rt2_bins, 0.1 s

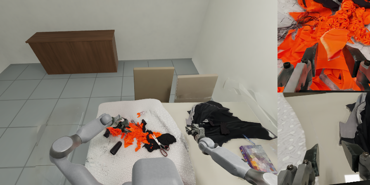R 550 -386 107, 80 6 -60, 7 -100 0, 40. L 549 125 97, 15 -58 -80, -97 -25 0, 38. Camera -57 47 1202, 69 0 -72, -3 -100 -2

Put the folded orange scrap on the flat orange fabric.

0 126 139 128 127 130 128 135 124 134 122 128 128 128 255
